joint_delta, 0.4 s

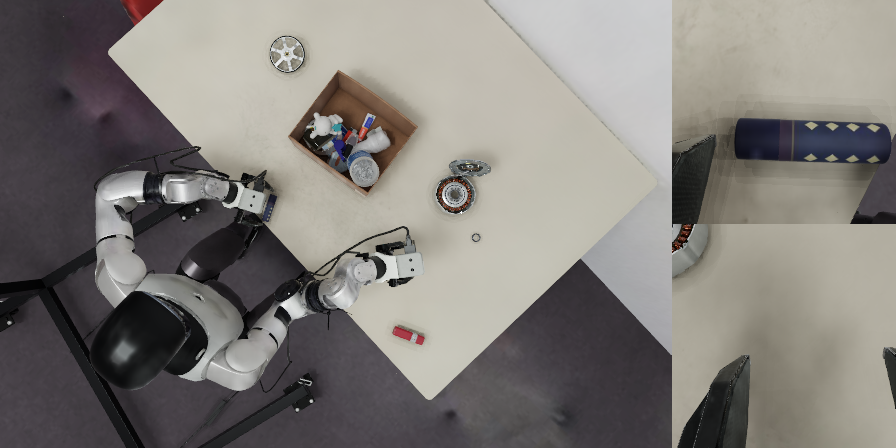R joints -48 -3 -38 -8 16 83 -47, 367 -298 102, 55 -53 -64, -70 -71 -2, 61. L joints -46 54 -51 -17 -45 49 -27, 269 45 32, 19 -61 -77, -95 -31 2, 80. Camera 295 -150 1186, 4 3 -100, 60 -80 0

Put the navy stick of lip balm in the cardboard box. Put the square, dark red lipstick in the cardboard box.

R569473460438552514458501 L506491494510508492504499
